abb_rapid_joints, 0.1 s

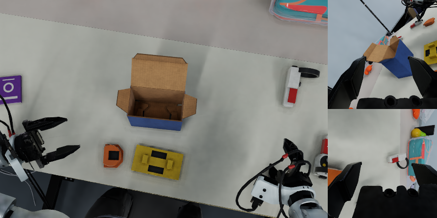R joints -59 -110 95 -20 10 -14 -6, 278 -238 101, 74 32 -59, 62 0 78, 78. L joints -32 101 -76 11 45 -85 84, 186 196 169, 52 -85 10, -58 -43 -70, 62. Camera 115 -26 899, 24 7 -97, 28 -96 0
T_ROB_R: MoveAbsJ [-58.8,-109.9,95.0,-19.8,10.1,-14.1,-6.1], vmax, fine, tool0;
T_ROB_R: g_MoveTo 78.0;
T_ROB_L: MoveAbsJ [-32.4,100.6,-75.8,10.7,45.4,-84.6,84.4], vmax, fine, tool0;
T_ROB_L: g_MoveTo 61.8;

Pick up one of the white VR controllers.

T_ROB_R: MoveAbsJ [-60.0,-111.5,95.1,-21.3,22.5,-9.6,-1.4], vmax, fine, tool0;
T_ROB_R: g_MoveTo 78.3;
T_ROB_L: g_MoveTo 62.0;
